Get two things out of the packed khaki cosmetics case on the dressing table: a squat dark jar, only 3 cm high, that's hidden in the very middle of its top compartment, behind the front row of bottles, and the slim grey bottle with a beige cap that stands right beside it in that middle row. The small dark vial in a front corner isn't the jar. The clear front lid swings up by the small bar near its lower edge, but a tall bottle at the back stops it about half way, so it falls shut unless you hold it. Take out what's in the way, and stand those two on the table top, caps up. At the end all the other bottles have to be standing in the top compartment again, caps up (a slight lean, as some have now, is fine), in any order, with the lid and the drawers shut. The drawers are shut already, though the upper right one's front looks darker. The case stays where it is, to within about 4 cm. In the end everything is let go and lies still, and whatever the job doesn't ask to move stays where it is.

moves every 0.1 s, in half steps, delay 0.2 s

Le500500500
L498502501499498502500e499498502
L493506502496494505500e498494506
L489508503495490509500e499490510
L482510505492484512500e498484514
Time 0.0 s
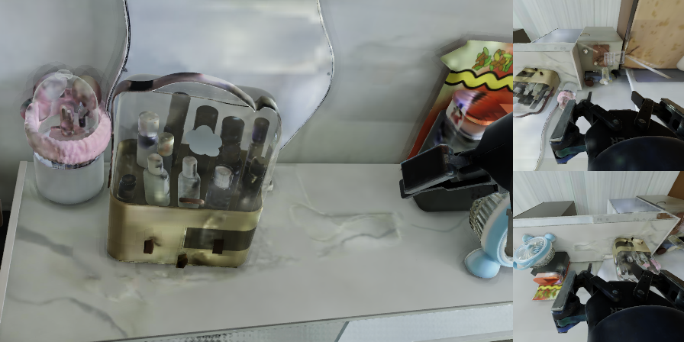C542 R569588351488587547402497481088e587548202 L391589313490588546403500478088e440547171

L476512510491480516500e497478520
L473512515492476521500e495472526
L471512523493474525500e494468529
L474512528494474528500e493464533
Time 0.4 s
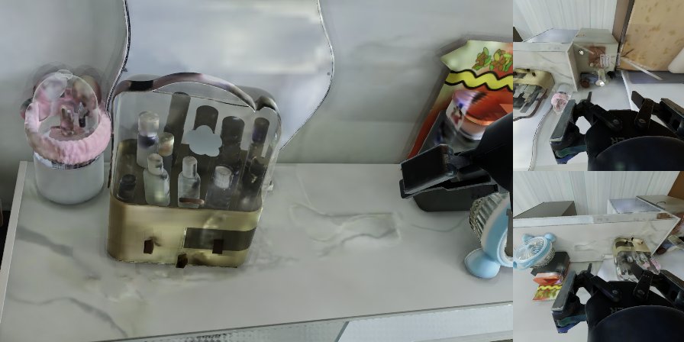C542 R569588351488587547402497481088e587548202 L390590313482589543404494472088e440546172

L476510533496474530500e492462537
L481508538500476531500e489460540
L486506544504476532500e486460542
L492504550507480533500e486460544
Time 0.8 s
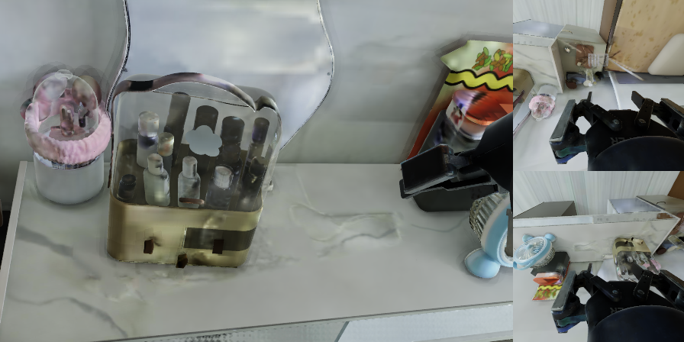C542 R569588351488587547402497481088e587548202 L385592315465586536411480460088e440543176

L501502556511482534500e485460546
L510502563513486535500e485460548
L519502567517490536500e486460550
L529502575519496534500e486460552
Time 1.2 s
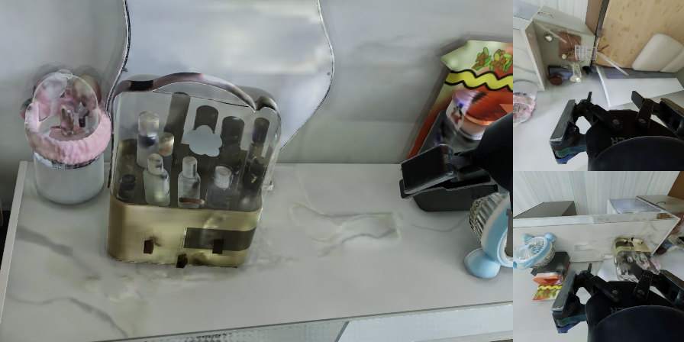C542 R569588351488587547402497481088e587548202 L383592321446577533421466449088e440538181

L541504578524500532500e485462554
L550508580525506528500e487464554
L562512582528510525500e487464554
L573518582528516520500e489466555
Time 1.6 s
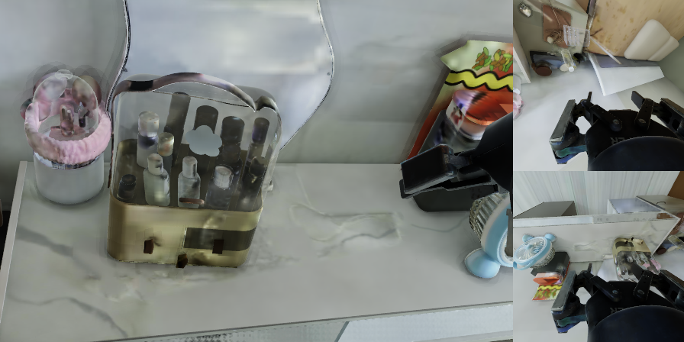C542 R569588351488587547402497481088e587548202 L386592330431562538430457443088e440533188

L583524581529520516500e488468557
L595530578528526512500e488470557
L602536572527528507500e489472555
L610542566526532505500e489474555
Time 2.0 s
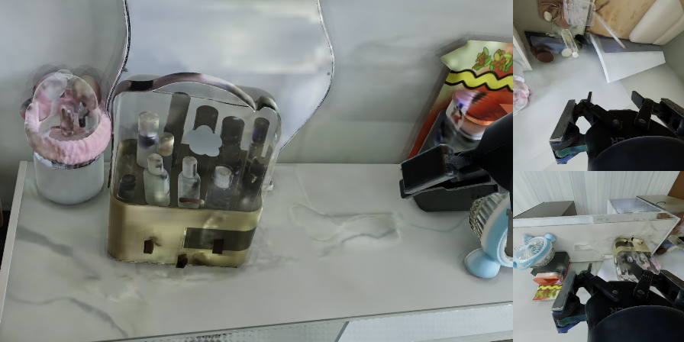C542 R569588351488587547402497481088e587548202 L397594341428547551431457442088e440529195

L614548559523534500500e491476556
L619552552520536495500e491478554
L619558543517536492500e492480552
L617558535513536489500e492482552
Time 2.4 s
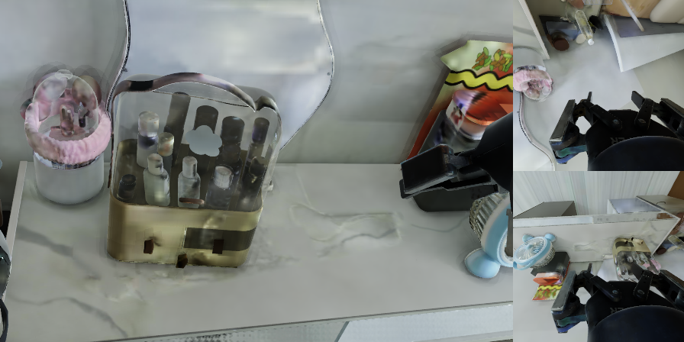C542 R569588351488587547402497481088e587548202 L412601349436536567424461448088e439526202

L617560526512534487500e490482549
L613560519508534486500e491484547
L608558513507532483500e492486543
L600556507503530482500e493488542
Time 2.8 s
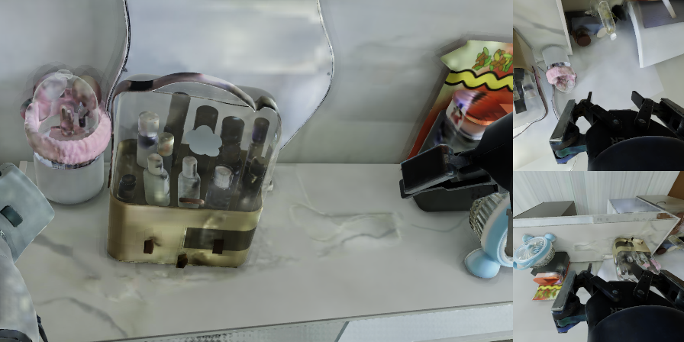C542 R569588351488587547402497481088e587548202 L429609353450533580414468460088e439524207

L592552505502528484500e494490538
L582546502500526485500e494490536
L573540499500522485500e493492531
L563534499499518487500e493492527
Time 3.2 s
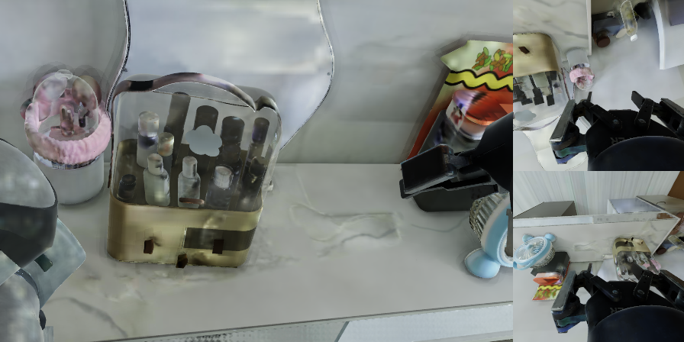C542 R569588351488587547402497481088e587548202 L442618353464535587407474472088e439523212

L552524500499516489500e494494523
L541516503498512491500e493494519
L529508506500508494500e494496515
L523504506502506494500
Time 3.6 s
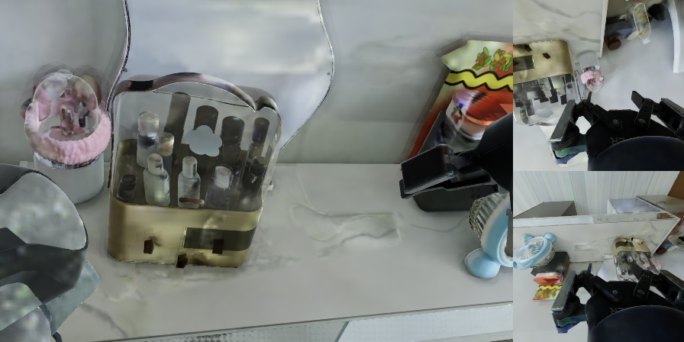C542 R569588351488587547402497481088e587548202 L449623352472537589405478479088e440522215

L521500508502506494500
L518500509502506494500
L516500509501506496500
L516500509501506496500
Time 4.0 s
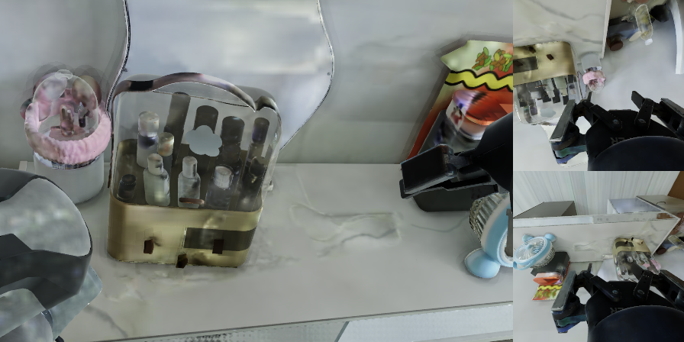C542 R569588351488587547402497481088e587548202 L450623352473537589404479480088e439522215

L515500506499504496500
L511502505
L505500504
hold
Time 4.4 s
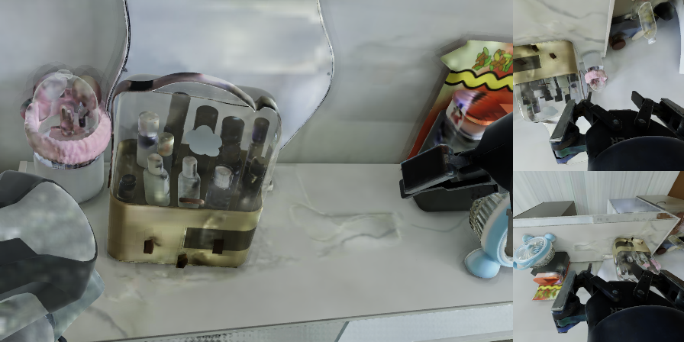C542 R569588351488587547402497481088e587548202 L452623352476537590404480482088e439522216

hold
hold
hold
hold
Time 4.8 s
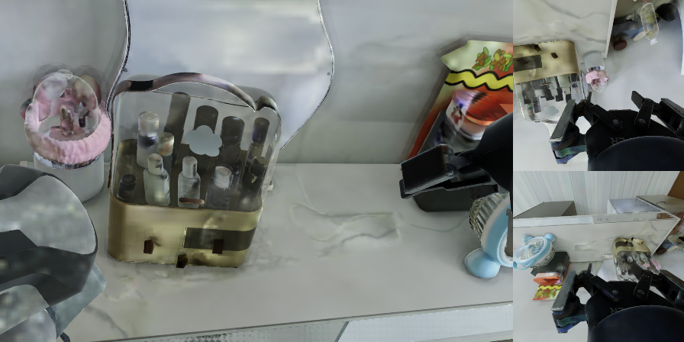C542 R569588351488587547402497481088e588548202 L452624353476538589403481482088e439522217

hold
Re504500501
R497502503e513498506
R494504507498502501500e530494512
R489508511497502503500e551490525
R483512518495502505500e575486537
R476514527494502507500e593482553
R470518535492504508500e605478571
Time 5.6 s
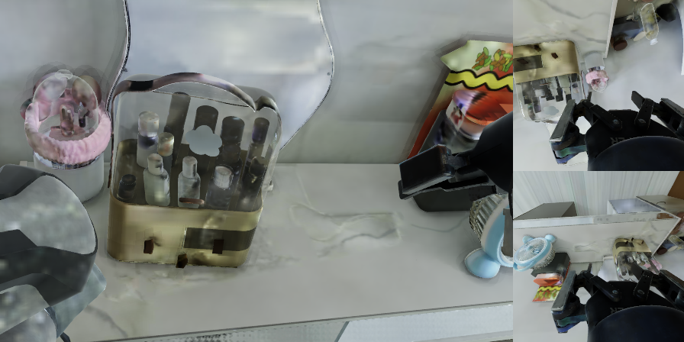C542 R568589352488588546402496482088e591547203 L452624353476538589403481483088e439522217

R464522542492506508500e611474587
R459526551490506506500e610470605
R453532556491508504500e606470621
R446540562491508502500e597470637
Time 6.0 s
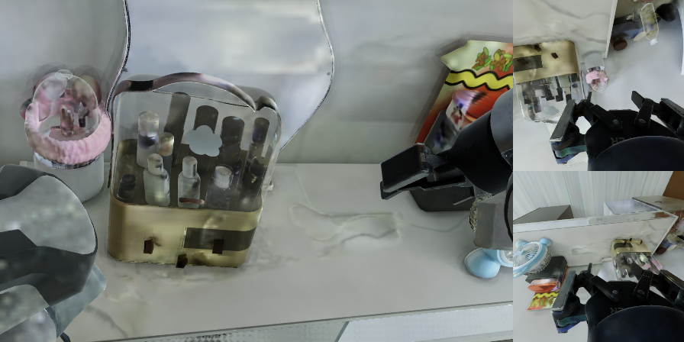C542 R565594355486589543402492484088e605545212 L452624353476538589403481483088e439522217

R438548566492510500500e585470650
R431556568494510498500e570472660
R425562568497510497500e553472668
R417568568500510494500e535474672
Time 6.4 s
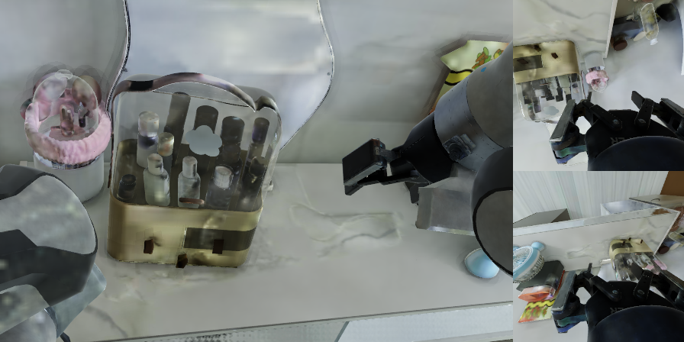C542 R557602362487591539401491488088e620542230 L452624353476538589403481483088e439522217

R411572565502510492500e516476675
R406574561505510491500e498478672
R403574558508510492500e479480666
R402572556513508491500e462480658
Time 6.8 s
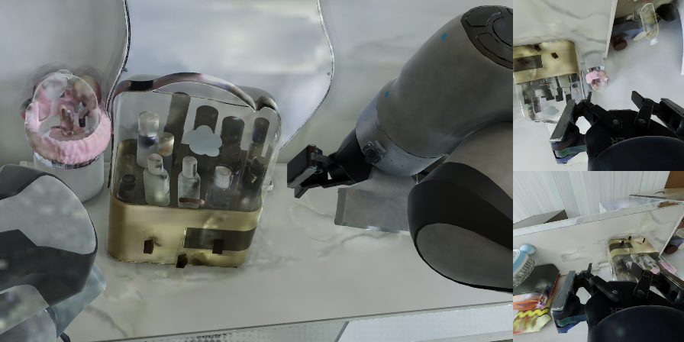C542 R544615369491592538400493493088e626540254 L452624353476538589403481483088e439522217

R401570551515506492500e447482645
R400566545519504493500e436484632
R401560541521502493500e428484617
R405552536522502496500e422484601
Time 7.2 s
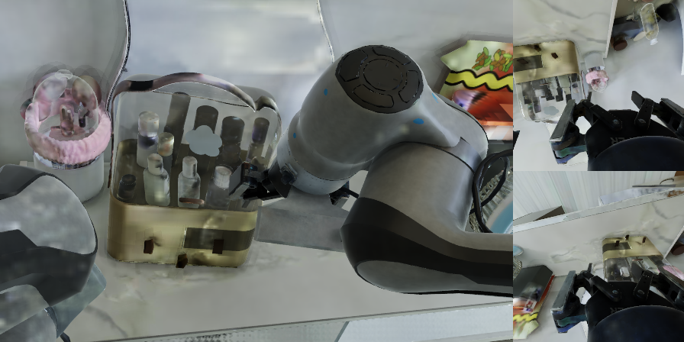C542 R529628375496590543400497496088e623538277 L452624353476538589403481483088e439522217

R412544532524500496500e420486586
R417536529523498498500e423486570
R427528525523498500500e426488556
R436522522520498501500e434488544
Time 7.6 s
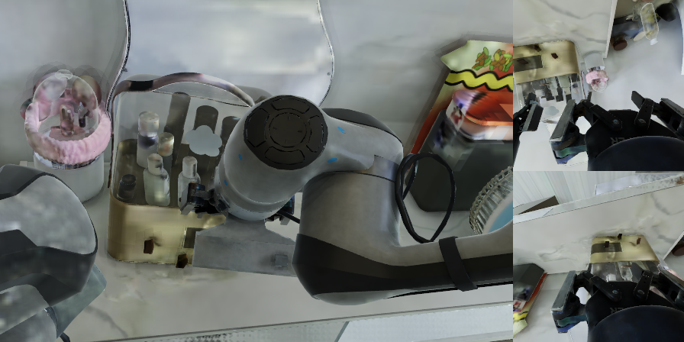C542 R515638377498586551400500496088e614537293 L452624353476538589403481483088e439522217

R445514520518498501500e443490532
R456506517516498502500e454490523
R469500516512498501500e467492514
R481494516510498503500e478494504
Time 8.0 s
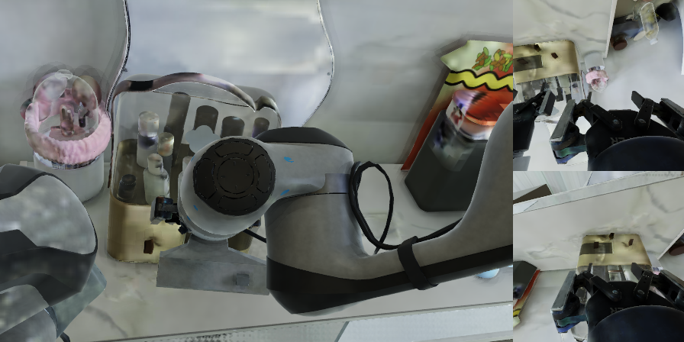C542 R506643378497582558400501494088e605536301 L452623353476538590403481483088e439522216

R489492516508500502500
R494492515506500502500
R494492515
R492492512
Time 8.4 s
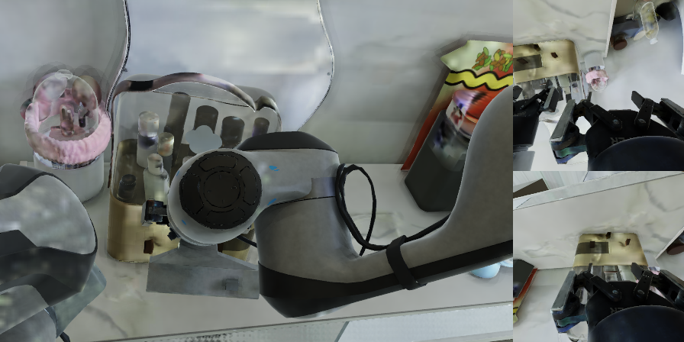C542 R504644379497580560400501494088e603536302 L452623353476538590403481483088e439522216

R493492510
R494496507
R497498503
hold
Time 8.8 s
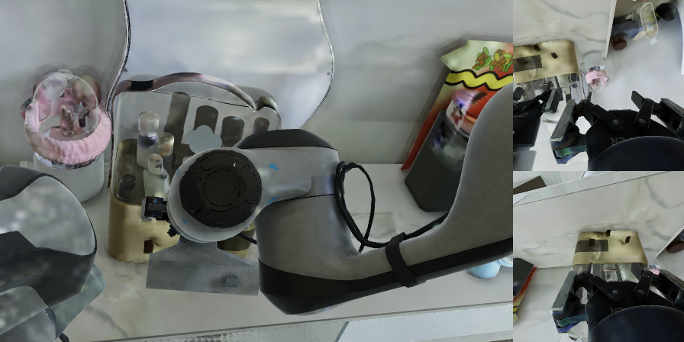C542 R503643380496579561400500493088e602535302 L452623353476538590403481483088e439522216

hold
hold
hold
hold
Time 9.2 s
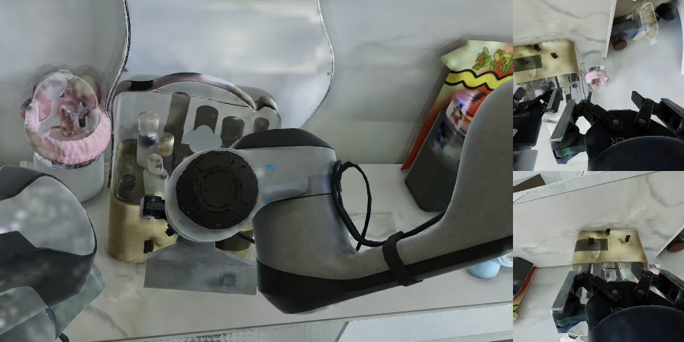C542 R503643380496579562400500494088e601535302 L452623353476538590403481483088e439522216

R500504508499500502478
R498508516499500502478
R496512528500500500479
R493514533500500500495
R491508533
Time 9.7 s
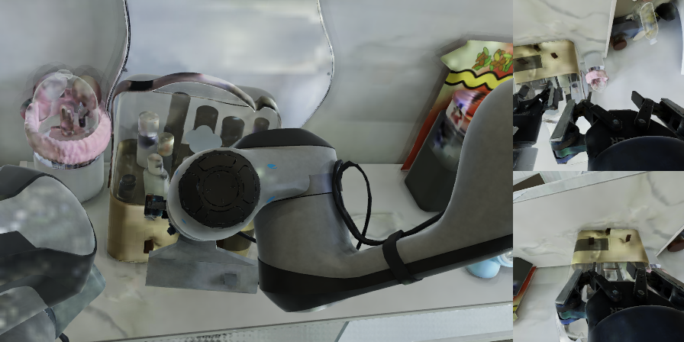C542 R503643382496579562400500494069e601535303 L452623353476538590403481483088e439522216

R491504531
R493500519
R495500509
R497502503498498499492
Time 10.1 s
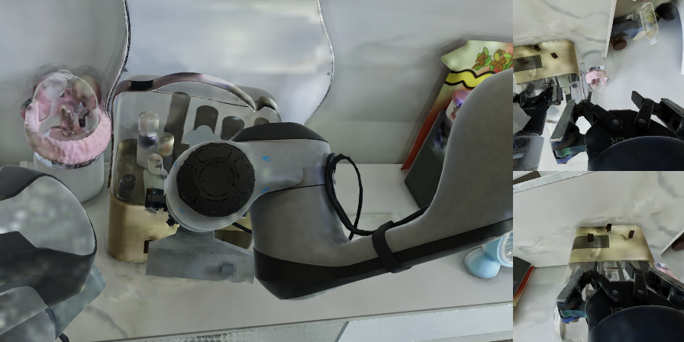C542 R503645387497578562400500494066e599536305 L452623353476538590403481483088e439522216

R498502499498498499492
R498502499498498499493
hold
hold
